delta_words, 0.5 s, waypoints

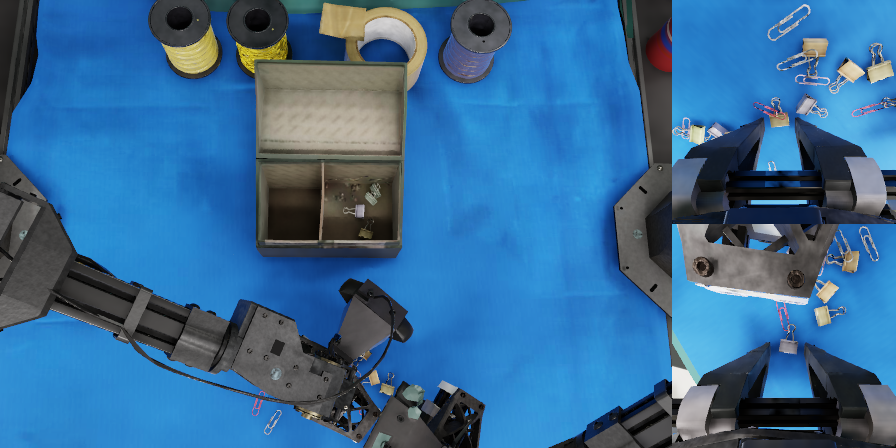R 91 767 -79, -39 89 24, 52 0 85, 27. L -9 769 -22, -2 100 -1, 77 1 -63, 27. Camera 781, 2 97 23, 100 -2 0

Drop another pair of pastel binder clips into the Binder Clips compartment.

R left 1 near 1 tipaway 0 close 19 L left 1 tipaway 0 close 19
